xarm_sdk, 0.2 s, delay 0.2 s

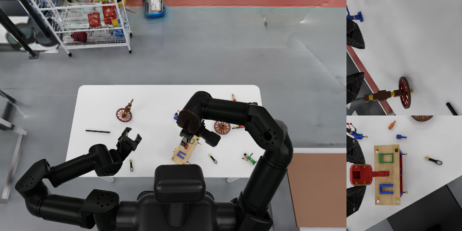R 337 -53 271, 0 2 -100, -86 50 1, 35. L 410 228 154, 70 -12 -70, 50 79 36, 41. Camera 29 1 1346, 37 1 -93, 1 -100 -1
right.set_servo_cartesian([337.1, -52.5, 271.3, 179.5, 1.1, -120.2])
right.set_gripper_position(315)
left.set_servo_cartesian([410.4, 228.1, 154.0, 153.0, 37.7, 130.5])
left.set_gripper_position(373)

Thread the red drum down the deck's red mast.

right.set_servo_cartesian([336.0, -53.9, 268.3, 179.4, 0.9, -120.4])
right.set_gripper_position(0)
left.set_servo_cartesian([408.9, 227.7, 152.5, 153.2, 37.6, 130.6])
left.set_gripper_position(376)
